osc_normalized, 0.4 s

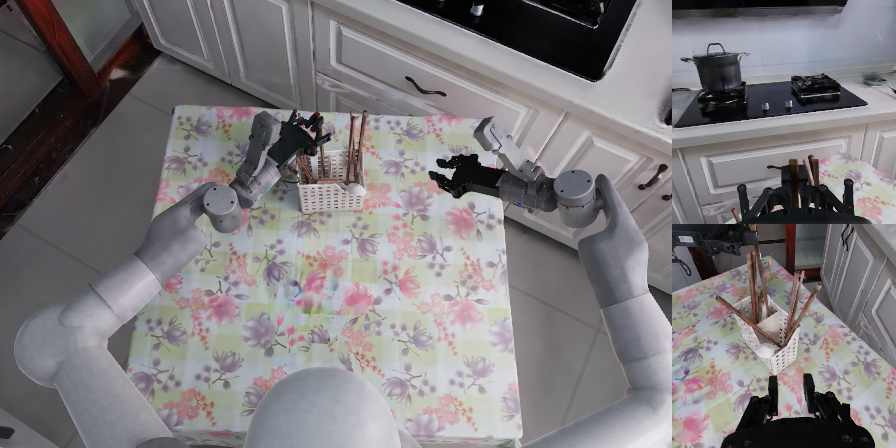R 561 -190 300, 46 74 -49, 85 -53 0, 24. L 656 49 314, 79 -61 -5, -61 -79 2, 7. Camera 39 1 1243, 40 0 -92, 2 -100 1

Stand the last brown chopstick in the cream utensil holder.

[0.000, 0.000, 0.000, 0.000, 0.000, 0.000, 0.29, 0.004, -0.001, -0.113, 0.000, 0.000, 0.000, 1.00]
